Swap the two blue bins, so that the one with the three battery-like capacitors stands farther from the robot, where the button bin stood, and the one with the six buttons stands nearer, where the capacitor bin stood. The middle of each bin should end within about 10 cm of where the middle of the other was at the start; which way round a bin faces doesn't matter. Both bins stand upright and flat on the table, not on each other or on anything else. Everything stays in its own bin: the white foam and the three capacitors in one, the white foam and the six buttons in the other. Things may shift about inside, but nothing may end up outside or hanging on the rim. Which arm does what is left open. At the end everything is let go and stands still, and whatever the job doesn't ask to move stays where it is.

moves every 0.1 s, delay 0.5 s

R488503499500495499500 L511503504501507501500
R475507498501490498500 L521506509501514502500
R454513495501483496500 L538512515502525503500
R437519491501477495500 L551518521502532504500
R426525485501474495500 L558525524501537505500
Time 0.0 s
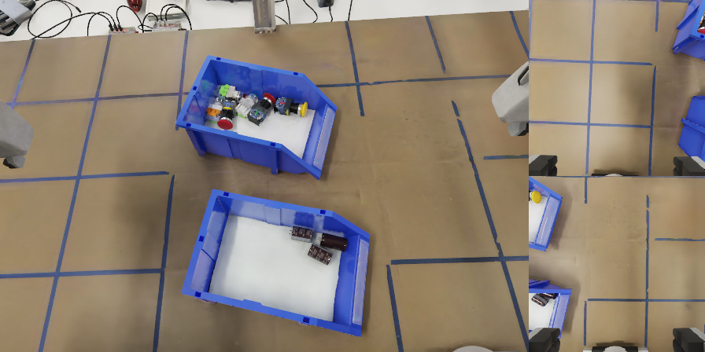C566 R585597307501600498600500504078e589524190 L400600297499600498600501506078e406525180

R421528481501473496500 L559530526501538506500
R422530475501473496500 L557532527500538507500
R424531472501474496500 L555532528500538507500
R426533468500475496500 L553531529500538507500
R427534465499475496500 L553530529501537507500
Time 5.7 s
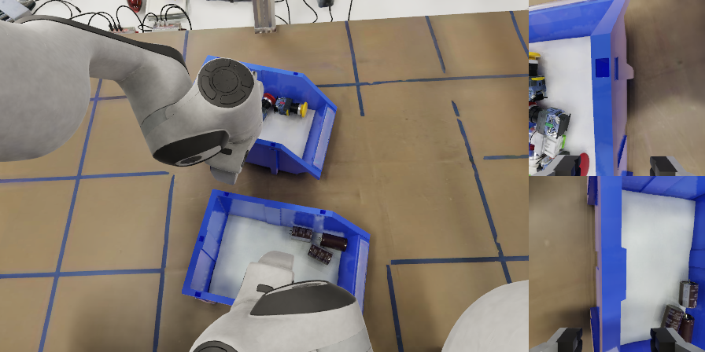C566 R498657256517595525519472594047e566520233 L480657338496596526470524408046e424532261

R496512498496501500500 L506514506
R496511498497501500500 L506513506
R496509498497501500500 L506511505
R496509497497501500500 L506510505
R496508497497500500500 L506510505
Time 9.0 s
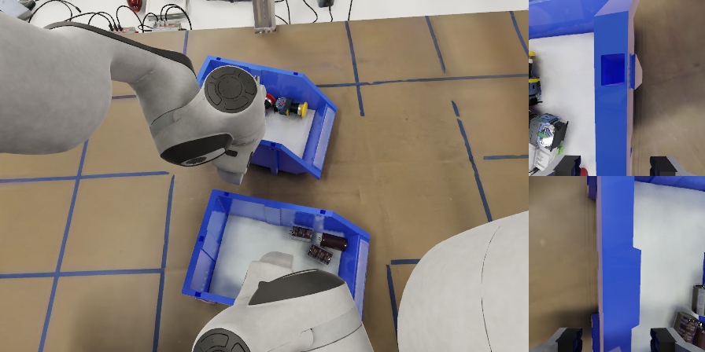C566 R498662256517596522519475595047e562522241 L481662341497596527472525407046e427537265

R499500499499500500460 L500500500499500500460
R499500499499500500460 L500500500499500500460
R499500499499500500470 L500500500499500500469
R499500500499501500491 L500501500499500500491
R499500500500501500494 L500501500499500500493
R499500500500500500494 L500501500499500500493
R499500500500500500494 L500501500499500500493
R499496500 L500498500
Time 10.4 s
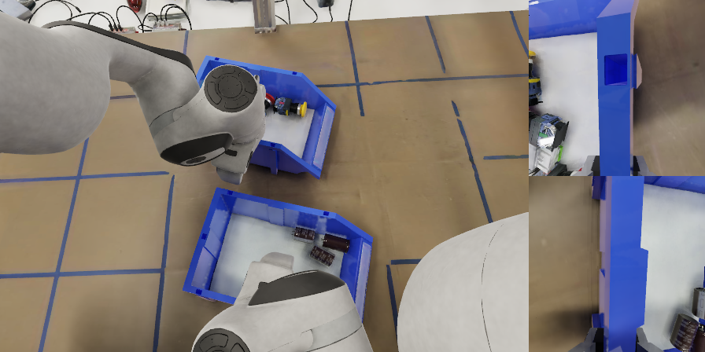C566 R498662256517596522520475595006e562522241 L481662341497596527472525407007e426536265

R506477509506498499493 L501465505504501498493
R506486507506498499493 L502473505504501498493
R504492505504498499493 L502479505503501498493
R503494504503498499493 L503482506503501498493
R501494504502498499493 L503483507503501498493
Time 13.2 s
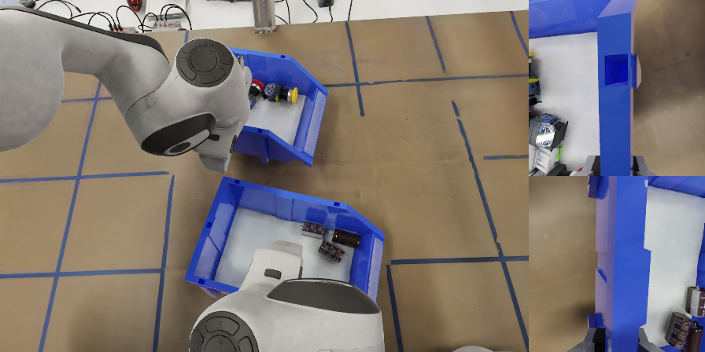C566 R502651259519596520521476595007e571518224 L473652343498596526474525407007e420531260

R543499564502500502493 L451488477501498501493
R542500570502497502493 L469488468501497501493
R540501571502494501493 L490488458500496501493
R538503571501492501493 L504488451501495501493
R536506569500491501493 L515488446501494501493
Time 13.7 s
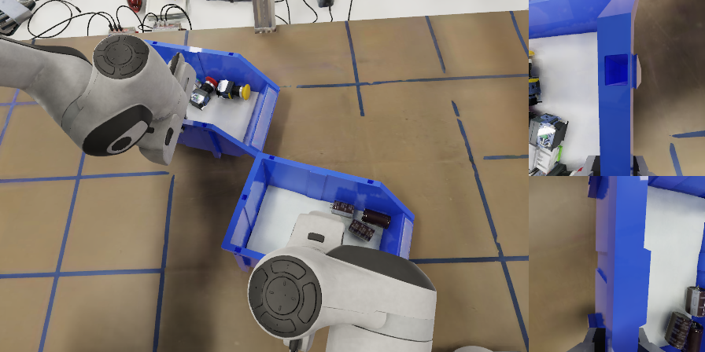C566 R516651271520596519525476594007e575518219 L444654348498597526475524406007e411529259

R533509570499490502493 L521488442502493501493
R532511571498490502493 L524488440502493502493
R532512573498489502493 L525487439503493502493
R532513574498489502493 L525487437503493503493
R531513576498489503493 L525487435503493503493
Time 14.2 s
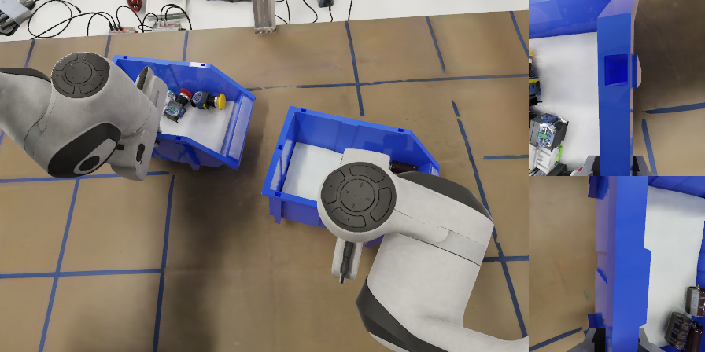C566 R534648296519596523522473594007e577517224 L435654338496597524482523404007e408525252

R527514576498488503493 L527487432502493504493
R524514576499488503493 L528487430502493504493
R511514570500489502493 L531487430503494505493
R500515565500490502493 L533487431503494504493
R480515554500490502493 L534488433503495504493
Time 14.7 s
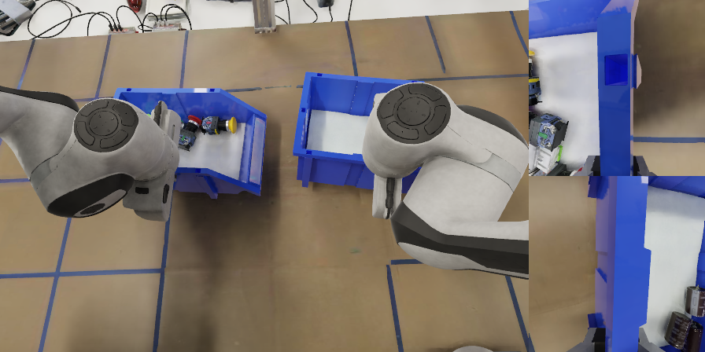C566 R549647321517595524510474596007e579518237 L447654317495597523493523403007e411521242

R466514546500491502493 L535488435503496504493
R449514534500493501493 L533489435503498504493
R435513525500494501493 L531489436503500504493
R424512513500495501493 L529490443504501504493
R419512504 L527490451504501504493
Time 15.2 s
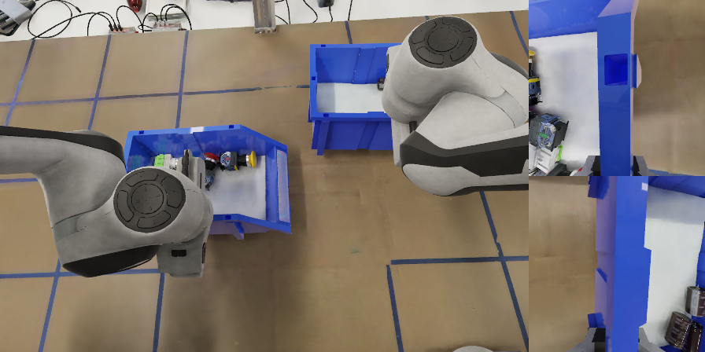C566 R556647344513596525499475597007e582522253 L463654292493597522501522402007e414518229

R420512495 L526490463504501504493
R422512490 L528490473504501504493
R430512489 L529491481503501504493
R435512489 L529493485503501504493
R445516491 L527501487502501505493
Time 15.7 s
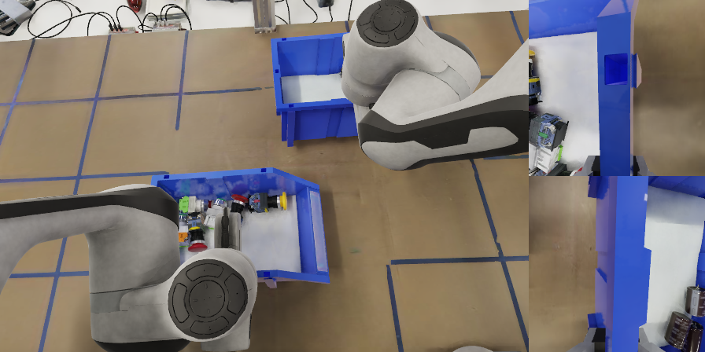C566 R539648352510596526490475596007e579526262 L478653270493598521503521402007e417518221

R452520493 L524508489501501505493
R463527498 L519516492501501505493
R471533501 L515522495500501505493
R481535505 L510524498501501505493
R489536508 L507524500501501505493
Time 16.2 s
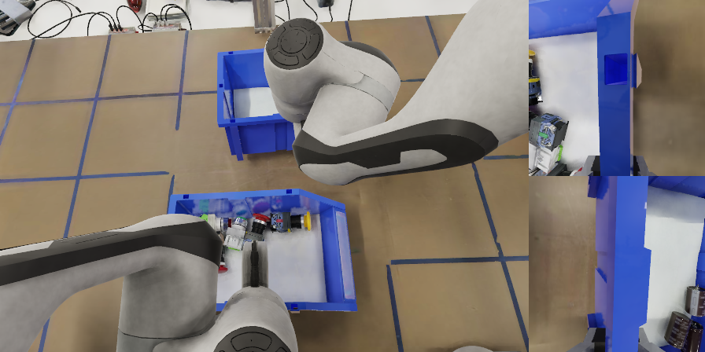C566 R508648344509596525489476596008e570529265 L490651257494597524501524403007e418518219

R494532510 L504520503502501505493
R496528511 L503517505502501504493
R496524510 L502512506503501504493
R495521509 L502509505503501503493
R494517508 L502505505504502503493
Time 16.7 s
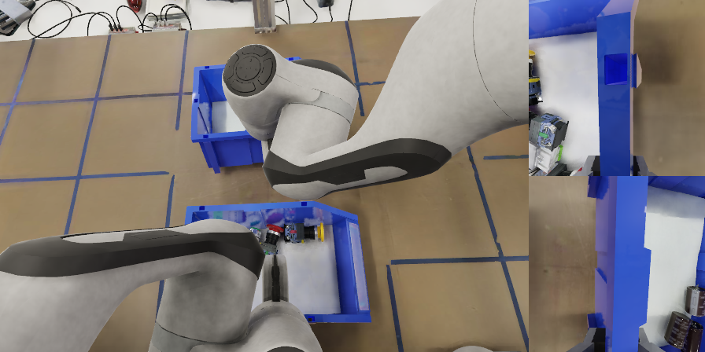C566 R497652339509596525489476596008e565533267 L496655253494597524501524403007e424520226

R494515507 L501504504504502503493
R495515506 L501504503503502503493
R495515506 L501503503503502503493
R495515506 L501503503503502503493
R496514506 L501503503503502503493
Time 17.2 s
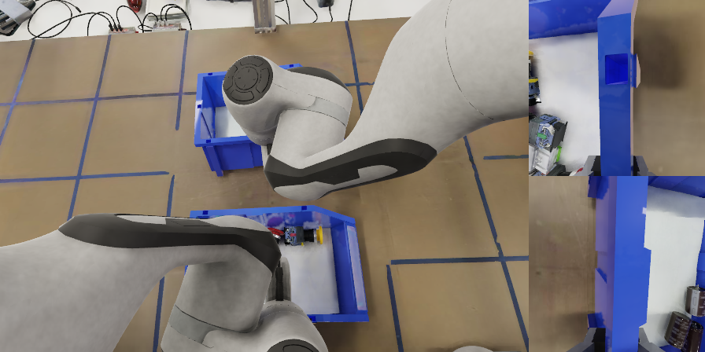C566 R497658339511596524489477597008e563536271 L497661253493597522501522402007e428522234

R497511504 L501503503503501503493
R498507503 L501502502502501503493
R499503501
hold
R501500498
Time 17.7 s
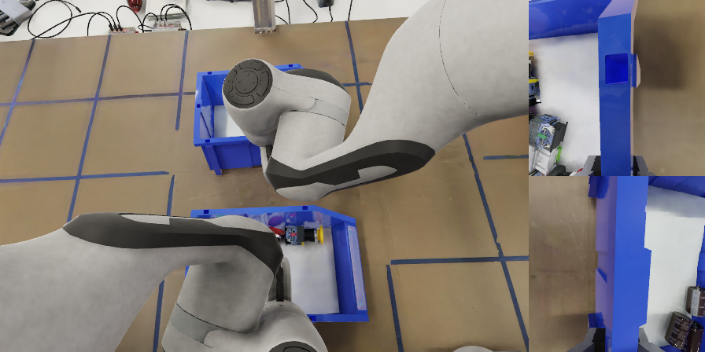C566 R496660340510596526490475596007e562537272 L497661254493597523500523403007e429522234

R501500498 L498499500
R501500498 L498499500
R501500498 L498499500
R501500498 L498499500
R501500498 L498499500
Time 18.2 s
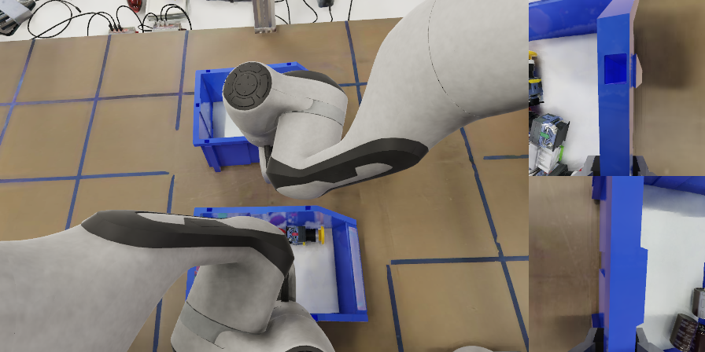C566 R495662342509596526490475596007e562539274 L497662254490596525499525403007e430523235

R501500498 L498499500
R501500498 L498499500
R501500498 L498499500
R501500498 L498499500
R501500498 L498499500
R501500498 L498499500
R501500498 L498499500
R501500498 L498499500
R501500498 L498499500
R501499498499499500540 L498498500500500500540
R501498497499499500540 L498497499500500500540
R501495497500499500540 L499495498500500500540
R501492497500500500540 L500494495499500499540
R501482496500500500527 L500487491497500499525
R502473494500500499516 L500481487496499499513
R504458489 L497467484497500499500
R508446485 L493455483
R515439482 L487447483
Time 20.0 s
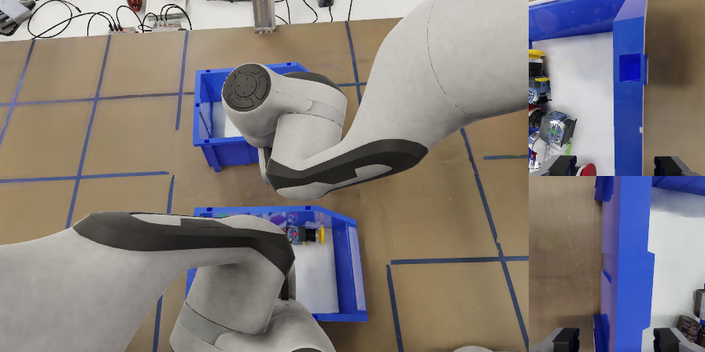C566 R495662341509596526490475596057e562539274 L497660256489596527499527404058e429522233

R520436481 L481443484
R520454484 L483460488
R517473488 L487478493
R512490491497501499500 L492495497
R507500494496501500500 L496506498496499499500
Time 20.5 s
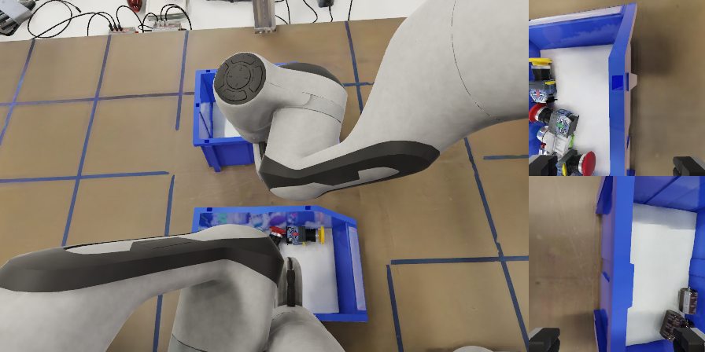C566 R493652339508596528489473596079e564534269 L499650252489596524499524403078e423519223

R505502496495501500500 L499511498494499500500
R503500499496501500500 L501510498494499499500
R501498500 L502509498495499499500
R499498501 L503508497496500499500
R498497501 L505507497497500499500
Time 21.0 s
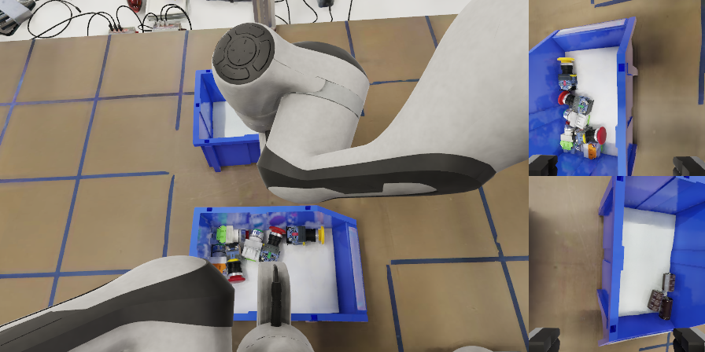C566 R497638335510595529489472595079e568526257 L495635248490595530498530405078e409518203

R498497501 L504505497
R498497502 L503503498
R499498502 L503500500
L502498500
L502497501
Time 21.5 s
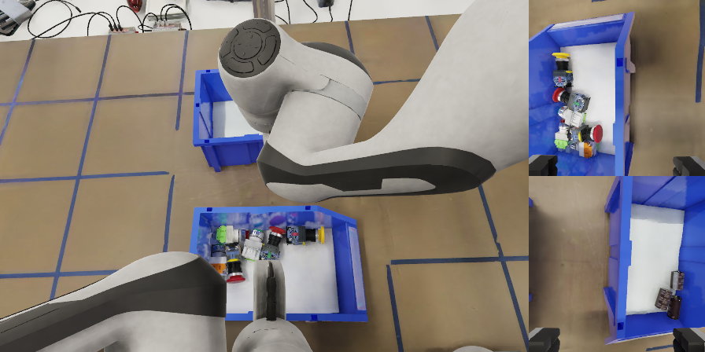C566 R499639334510596525490476596079e569526257 L493637248489596526499526404078e409518204

L502497501
L501497501
L501498500
L500498500
hold
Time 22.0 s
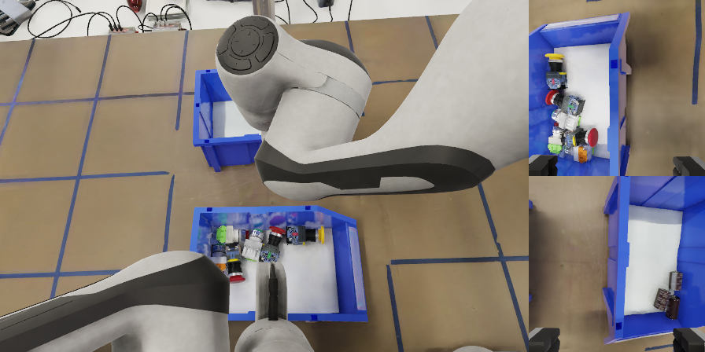C566 R498638335510596525490476596079e569526257 L494639248490596524499524403078e410518206

hold
hold
hold
hold
hold
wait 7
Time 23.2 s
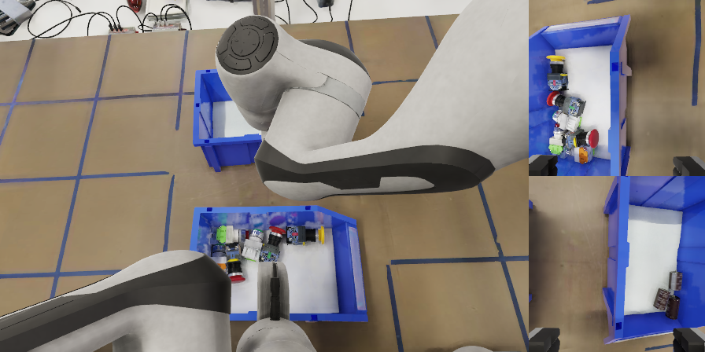C566 R498638335510596525490476596079e569526257 L495638248490596525499525403078e410518206

hold
hold
hold
hold
